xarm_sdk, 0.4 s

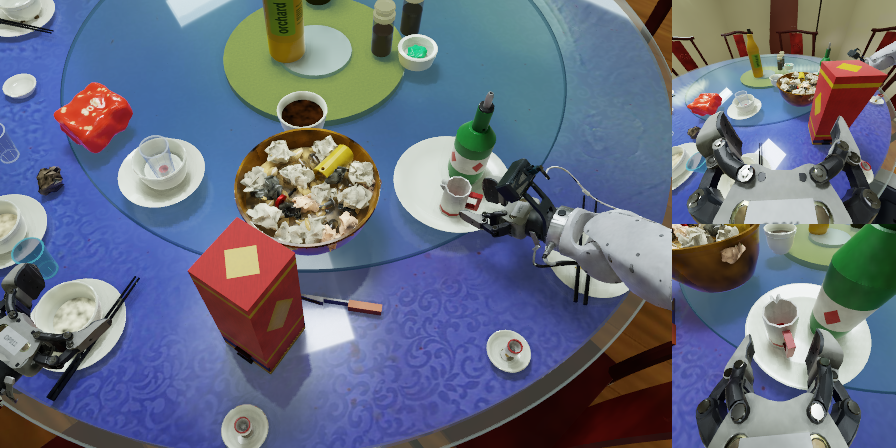R 627 -268 89, 70 64 -32, 68 -73 0, 72. L 478 353 272, 71 -70 0, -70 -71 0, 126. Camera 137 77 900, 51 -9 -85, -18 -98 0
right.set_servo_cartesian([627.1, -268.3, 89.1, -179.3, -71.5, 42.1])
right.set_gripper_position(485)
left.set_servo_cartesian([478.3, 352.9, 271.8, -97.0, -89.8, -127.8])
left.set_gripper_position(845)

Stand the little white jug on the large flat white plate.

right.set_servo_cartesian([590.6, -301.9, 143.9, -178.8, -71.6, 41.5])
right.set_gripper_position(495)
left.set_servo_cartesian([478.3, 353.2, 271.6, -67.6, -89.9, -157.1])
left.set_gripper_position(850)
